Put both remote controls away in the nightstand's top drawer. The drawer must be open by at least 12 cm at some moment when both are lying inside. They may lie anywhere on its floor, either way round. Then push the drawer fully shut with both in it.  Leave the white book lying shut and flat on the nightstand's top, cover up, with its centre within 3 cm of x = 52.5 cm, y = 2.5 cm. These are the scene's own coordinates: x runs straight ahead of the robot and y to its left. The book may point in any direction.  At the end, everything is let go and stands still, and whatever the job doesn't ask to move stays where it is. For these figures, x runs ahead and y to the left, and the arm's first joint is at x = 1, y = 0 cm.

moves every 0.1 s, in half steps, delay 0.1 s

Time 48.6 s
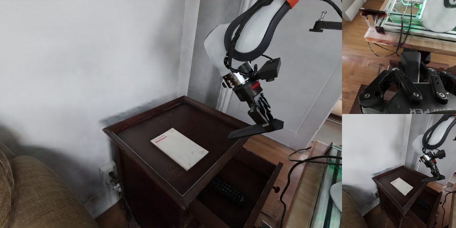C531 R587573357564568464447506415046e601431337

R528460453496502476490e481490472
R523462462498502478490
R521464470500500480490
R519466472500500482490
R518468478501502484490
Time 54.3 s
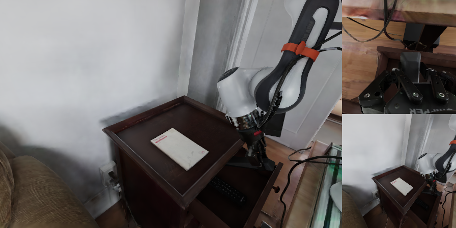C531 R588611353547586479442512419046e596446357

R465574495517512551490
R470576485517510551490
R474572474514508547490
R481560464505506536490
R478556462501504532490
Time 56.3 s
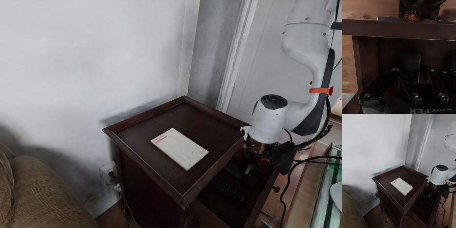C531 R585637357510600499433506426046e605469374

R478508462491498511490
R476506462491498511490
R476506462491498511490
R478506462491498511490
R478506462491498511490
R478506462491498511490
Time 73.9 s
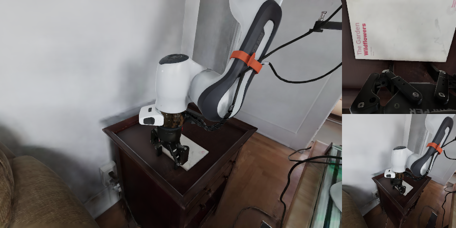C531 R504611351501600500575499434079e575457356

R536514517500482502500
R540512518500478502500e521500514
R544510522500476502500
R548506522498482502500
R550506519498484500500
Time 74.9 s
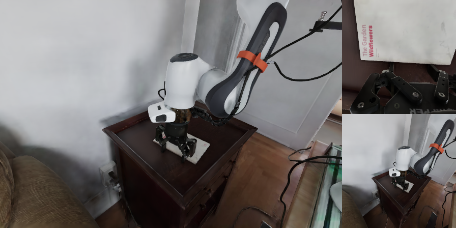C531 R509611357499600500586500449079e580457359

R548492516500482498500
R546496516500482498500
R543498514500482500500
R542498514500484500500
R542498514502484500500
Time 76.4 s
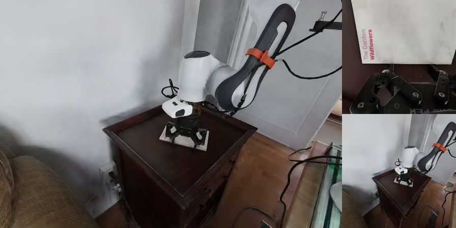C531 R519611368500600499597500474079e589456363

R532500515502482500500
R527500512502486500500
R525500512500488500500
R525502514500488498500
R525500514500488498500
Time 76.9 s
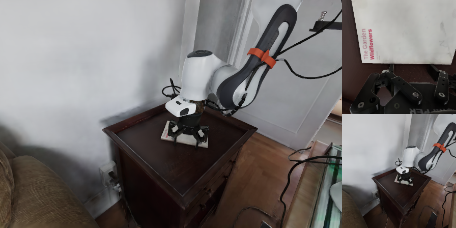C531 R521611371500600500598500482079e591456363

R526500516500488500500
R524498518500488500500
R522498516500490500500
R517498510500492500500
R513500505
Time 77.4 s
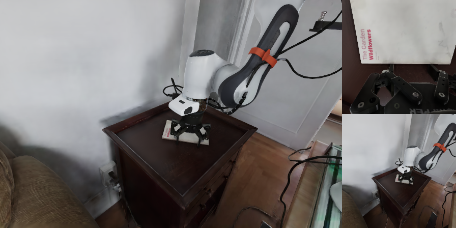C531 R523611373500600500599500487079e592456364

R510504501
R508504499
R500500500500500500500
hold
hold
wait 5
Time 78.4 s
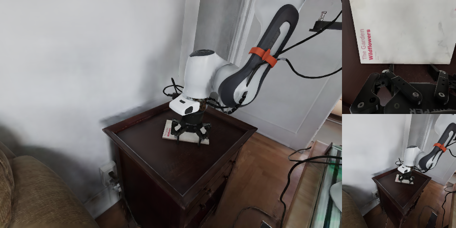C531 R523611374500600500599500488079e593456364

hold
hold
hold
hold
hold
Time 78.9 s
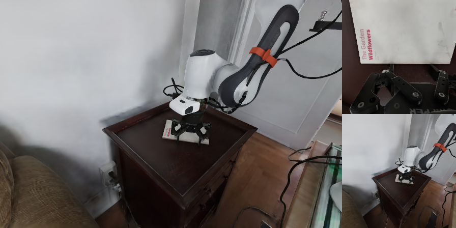C531 R523611374500600500599500488079e593456365

hold
hold
R501466486
R501430472
R503394470
R514368473
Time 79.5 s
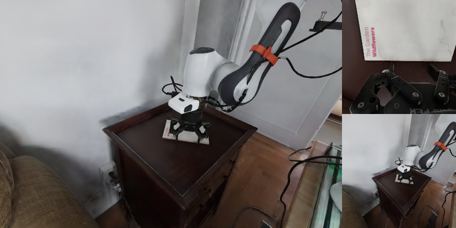C531 R521608372498600499599501487079e595455364

R524356480
R535354483505496493500
R539396484505496493500
R541438484505496493500
R539476484503496494500
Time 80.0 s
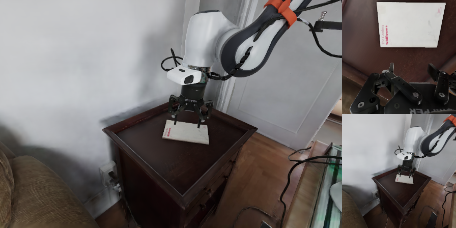C531 R519584371497600500599503487079e603441353

R533492483499498494500
R525496486
R519494488
R517494490
R517494488
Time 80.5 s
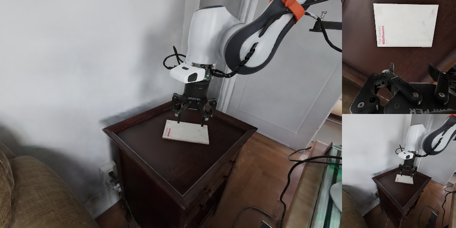C531 R521584370499600500599501487079e604438350

R517494488
R517494488
R517494488
R517494488
R515492493
R510492497
R506494499
R502496500
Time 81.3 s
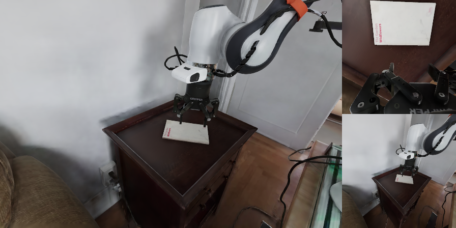C531 R523584369500600499599500487079e603437349

hold
hold
hold
hold
hold
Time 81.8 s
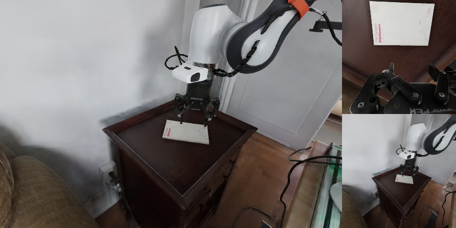C531 R524583369500600499599500488079e603437348

hold
hold
hold
hold
hold
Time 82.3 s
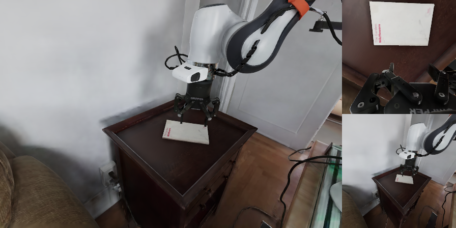C531 R524583369500600500599500488079e603437348

hold
hold
hold
hold
hold
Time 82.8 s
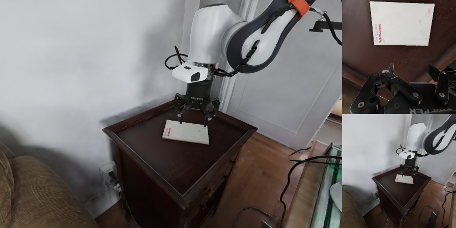C531 R524583369500600500599500488079e603437348

done
